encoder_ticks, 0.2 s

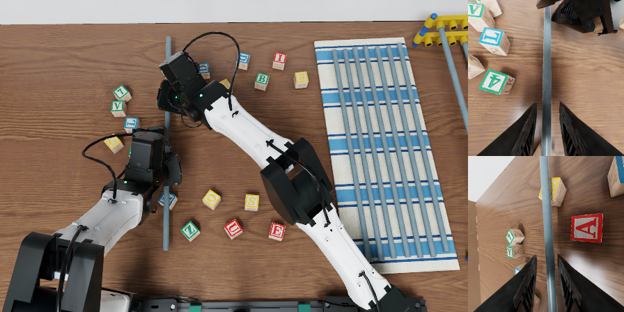R joints 41 155 135 -30 -7 49, 500 190 50, 42 50 -76, 1 -84 -55, 30. L joints -13 87 33 0 -2 -16, 337 186 52, 58 -9 -81, 4 -99 14, 31. Camera 17 31 925, 35 0 -94, -1 -100 0
2511,3806,3581,1709,1964,2611,30,1904,3042,2428,2047,2029,1868,31

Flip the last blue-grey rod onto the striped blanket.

2516,3819,3583,1701,1971,2610,31,1907,3059,2433,2053,2026,1875,31
